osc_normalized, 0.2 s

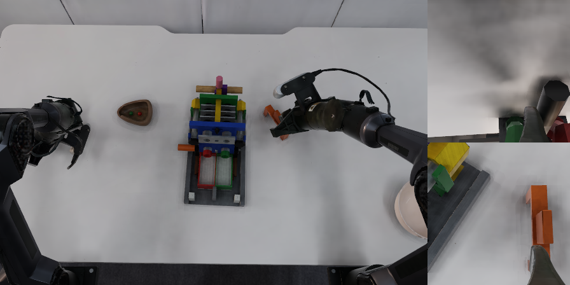R 378 -186 108, 43 25 -87, 49 -87 0, 28. L 354 452 35, 11 64 -76, -98 17 1, 40. Camera -1 1 858, 38 0 -92, -1 -100 0

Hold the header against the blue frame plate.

[0.000, 0.000, 0.000, 0.000, 0.000, 0.000, 0.44, 0.001, 0.017, -0.023, 0.000, 0.000, 0.000, 0.18]
